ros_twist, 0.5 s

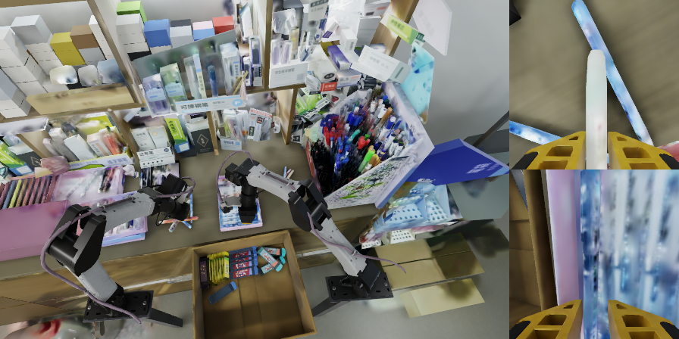R 266 -29 25, -43 16 -89, 90 6 -42, 16. L 316 215 31, 27 -11 -96, -40 -92 -1, 13. Camera -144 -43 997, 55 -3 -83, -7 -100 -1

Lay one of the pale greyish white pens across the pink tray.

right_twist: {linear: {x: 0.003, y: 0.003, z: 0.011}, angular: {x: 0.02, y: -0.03, z: 0.00}}
right_gripper: {position: 0.017}
left_twist: {linear: {x: -0.001, y: -0.003, z: 0.000}, angular: {x: -0.01, y: -0.01, z: 0.00}}
left_gripper: {position: 0.006}
